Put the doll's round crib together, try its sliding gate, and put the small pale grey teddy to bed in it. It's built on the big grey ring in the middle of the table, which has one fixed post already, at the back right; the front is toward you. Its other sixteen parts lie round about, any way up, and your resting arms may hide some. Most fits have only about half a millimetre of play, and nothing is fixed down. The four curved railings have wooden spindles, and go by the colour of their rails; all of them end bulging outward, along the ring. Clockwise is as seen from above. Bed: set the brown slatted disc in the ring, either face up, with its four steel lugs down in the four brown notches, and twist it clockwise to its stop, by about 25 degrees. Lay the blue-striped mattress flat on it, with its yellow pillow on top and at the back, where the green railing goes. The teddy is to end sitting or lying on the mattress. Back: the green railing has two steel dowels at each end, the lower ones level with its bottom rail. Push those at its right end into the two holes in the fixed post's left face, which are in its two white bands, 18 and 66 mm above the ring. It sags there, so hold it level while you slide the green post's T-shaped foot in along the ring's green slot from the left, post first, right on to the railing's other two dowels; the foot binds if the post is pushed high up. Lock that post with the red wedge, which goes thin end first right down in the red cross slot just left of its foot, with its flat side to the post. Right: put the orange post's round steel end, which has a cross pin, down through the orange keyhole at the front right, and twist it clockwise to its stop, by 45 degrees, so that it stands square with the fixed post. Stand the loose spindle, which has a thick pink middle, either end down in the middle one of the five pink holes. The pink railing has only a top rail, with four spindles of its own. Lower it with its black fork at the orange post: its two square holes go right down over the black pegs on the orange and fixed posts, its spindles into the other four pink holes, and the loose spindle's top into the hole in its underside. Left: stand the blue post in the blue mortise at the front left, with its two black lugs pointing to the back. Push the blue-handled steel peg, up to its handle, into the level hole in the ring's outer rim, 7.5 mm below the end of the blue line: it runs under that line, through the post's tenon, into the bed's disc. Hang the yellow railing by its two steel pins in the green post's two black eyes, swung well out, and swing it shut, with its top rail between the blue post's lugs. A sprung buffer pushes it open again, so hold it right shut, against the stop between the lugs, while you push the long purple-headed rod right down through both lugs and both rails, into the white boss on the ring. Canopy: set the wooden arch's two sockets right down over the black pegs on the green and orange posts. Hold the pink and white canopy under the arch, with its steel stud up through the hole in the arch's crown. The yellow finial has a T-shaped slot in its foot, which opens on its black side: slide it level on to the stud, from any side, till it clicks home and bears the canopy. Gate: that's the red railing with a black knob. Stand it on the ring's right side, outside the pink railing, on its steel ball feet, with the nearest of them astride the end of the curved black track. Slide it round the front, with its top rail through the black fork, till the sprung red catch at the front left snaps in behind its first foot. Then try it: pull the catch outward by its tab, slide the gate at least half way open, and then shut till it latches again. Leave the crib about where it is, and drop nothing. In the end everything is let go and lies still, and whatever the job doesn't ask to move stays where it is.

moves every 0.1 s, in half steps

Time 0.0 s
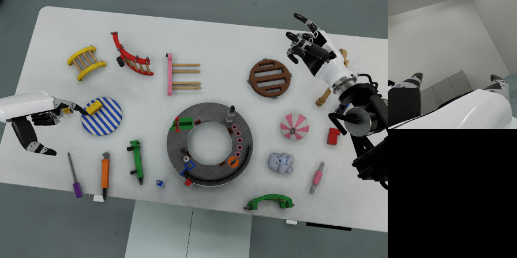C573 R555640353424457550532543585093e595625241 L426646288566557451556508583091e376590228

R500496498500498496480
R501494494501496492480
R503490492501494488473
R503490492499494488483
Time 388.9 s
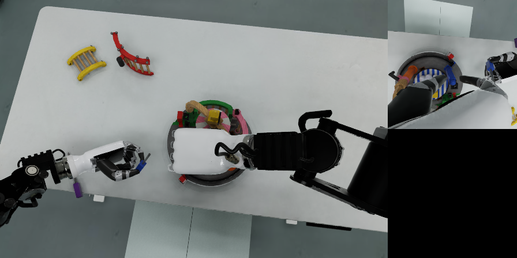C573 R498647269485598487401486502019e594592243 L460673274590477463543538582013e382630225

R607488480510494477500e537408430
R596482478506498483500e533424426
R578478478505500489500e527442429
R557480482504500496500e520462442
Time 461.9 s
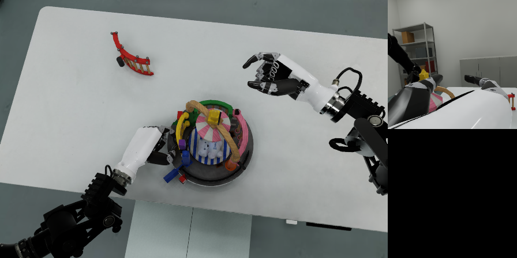C573 R526631317405470488485506599033e601624234 L484688291589544511499478597000e398651221

hold
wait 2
L488500499
L476498498500500502500
L466500499499500506500
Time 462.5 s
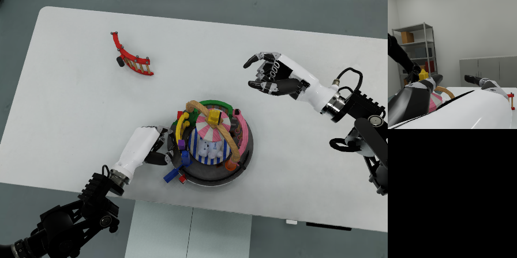C573 R527632317405470488486506599033e601624234 L482687291589544510500478597000e397650221

L470504499
L470500505501500510500
L469496509502502516500
L467492515502502520500
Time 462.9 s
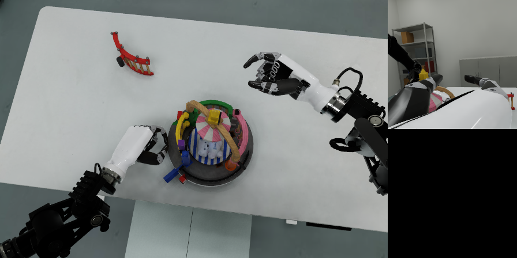C573 R527632317405470488486506599033e601624234 L477686291586551509503478598000e393646221

L475492514501502514500
L478492518503502514514
L478492522502502516506
L476486526502502518500
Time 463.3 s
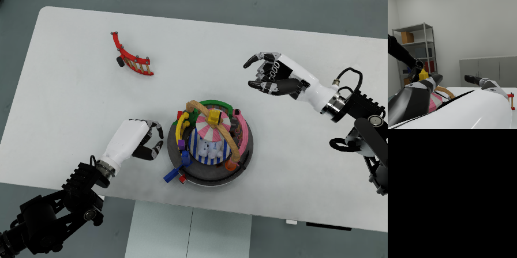C573 R527632317405469488486506599033e601624234 L473685294580559507508478597005e391643224

L477486528504502516500
L480488522503502512500
L482490524501500512506
L485490528501500514506
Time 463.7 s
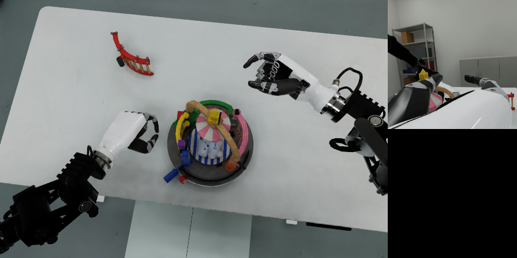C573 R527632317406469488486506599033e601624234 L470683298575566506512478597004e390640228

L485486532504502516500
L485486532504502516500
L481486534504502516500
L486490523501500510500
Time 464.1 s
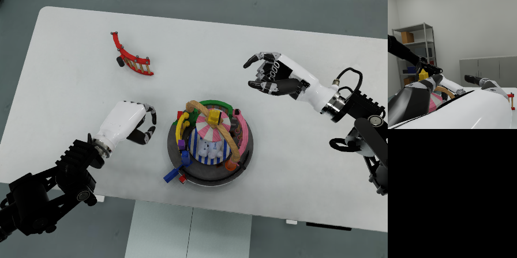C573 R527632317406469488486506599033e601624234 L469680303568573505517479596004e390637233

L486490525501500508506e505500510
L487490527501500512506e507500511
L489490529501500512505
L491488531503502512500
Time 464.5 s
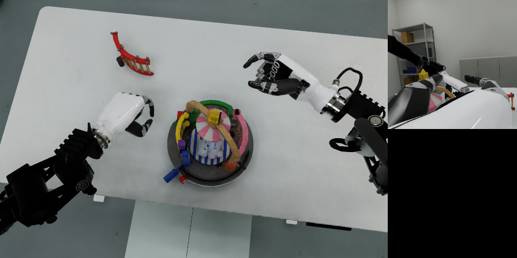C573 R527632317406469488486506599033e601624234 L467678307562578504520480596007e391637236

L487488533503502514500
L489488529501500512500
L489488531501500510507
L489490531503500512507
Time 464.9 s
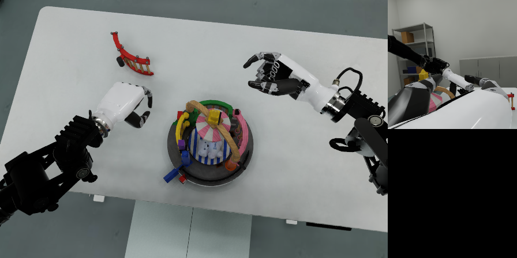C573 R527632317406469488486506599033e601624234 L466677312556583503523481595010e393634240

L489488533503502512500
L489488533501502512500
L487488533501500512500
L489488533503500512500
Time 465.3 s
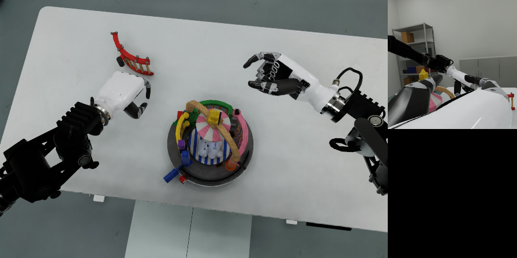C573 R527632317406469488486506599033e601624234 L464675318548587503526482595012e394632245

L489488533503502512507
L489488533501502512507
L489488533501502512505e516496519
L489488533503502512500e516496519
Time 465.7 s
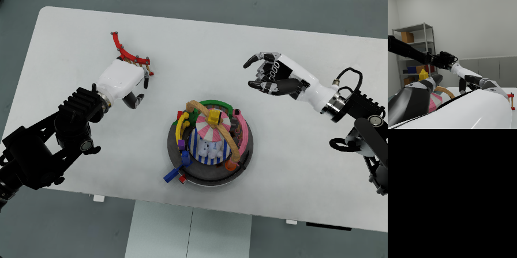C573 R527632317406469488486506599033e601624234 L462673323541591503530484594016e397630248

L491492531501500512500
L489492531501500512500
L489488533503502512507
L487492533503502512507
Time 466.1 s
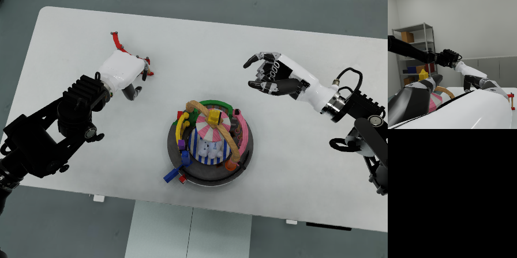C573 R527632317406469488486506599033e601624234 L461672328534594502533486593018e400628252

L487490533503500512505
L487492533503500512500
L487492533503502512500
L487492531501502512500
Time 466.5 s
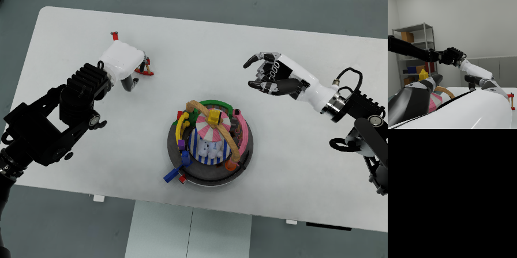C573 R527632317406469488486506599033e601624234 L459671335524597503536488593020e403625256

L487492531501500512508
L489494531503500512508
L489496531503502514505
L487496531501502514500
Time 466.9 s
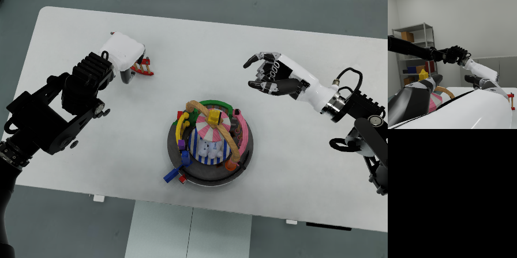C573 R527632317406469488486506599033e601624234 L457671340515599503539491592025e407623260

L487494531503502512500
L490494525503500508500
L492498521503500508506
L492502521503500512506
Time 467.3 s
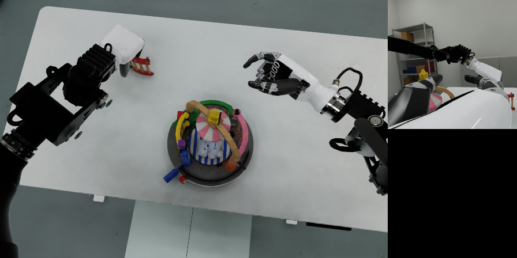C573 R527632317406469488486506599033e601624234 L455671344509600504540493591026e410621262

L492502521501500512500
L494500521501502510500
L492500519503502508500
L492500517503500506500
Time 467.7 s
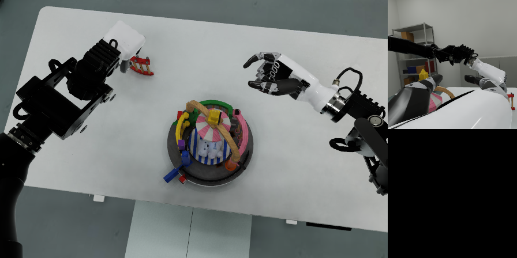C573 R527632317406469488486506599033e601624234 L454672348501600505543495590028e414619264

L491500515503500506500
L493500515503500506500
L495502513501500506500
L495502511501500508500
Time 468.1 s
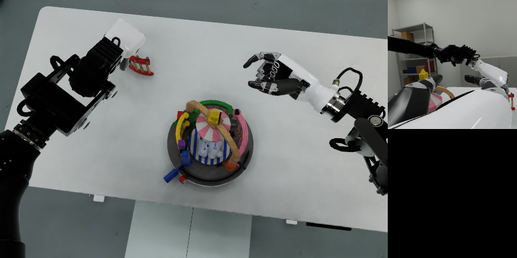C573 R527632317406469488486506599033e601624234 L453673350496600505544497590028e416619265

L497502510503500508500
L497504508503500506500
L495504509503500506500
L493504509501500506500
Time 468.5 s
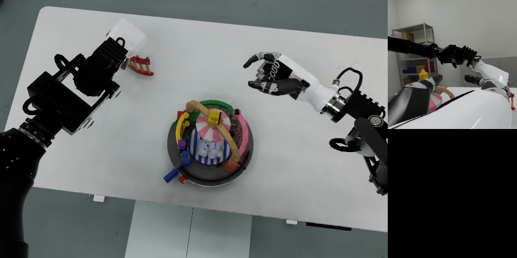C573 R527632317406469488486506599033e601624234 L453674351491599506544498590028e419618266

L495504509501500506500
L495504511503500506500
L497504510503500506500
L495504509503500508500
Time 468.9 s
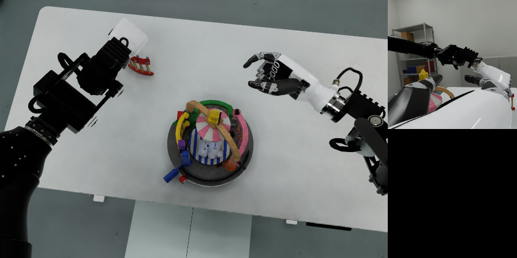C573 R527632317406469488486506599033e601624234 L453675352486599507545500589028e421618267

L497504508503500506500
L496502504
L496498502
L496498502
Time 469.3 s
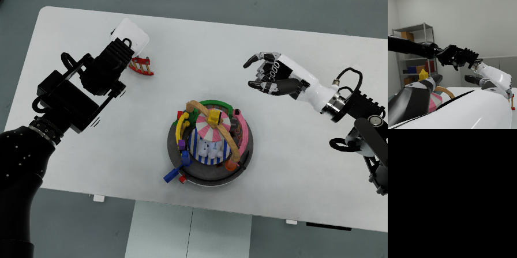C573 R527632317406469488486506599033e601624234 L453676353485599508546500589028e422619267

L494498503
L494498503
L494498503
L496500502
